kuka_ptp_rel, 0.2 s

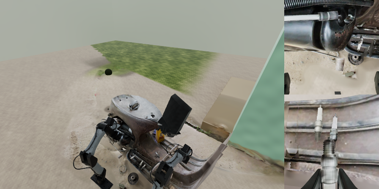R joints -10 125 108 -41 -3 0, 548 -316 115, 53 -5 -85, -15 -99 -4, 20. L joints 13 76 98 -84 7 12, 272 273 309, 48 -1 -88, -1 -100 1, 98. Camera -298 -414 1273, 71 48 -51, 56 -83 0

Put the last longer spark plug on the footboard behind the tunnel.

R: PTP_REL {A1 2.29, A2 10.59, A3 12.22, A4 -1.64, A5 0.58, A6 1.25}
R: GRIP(5.8)
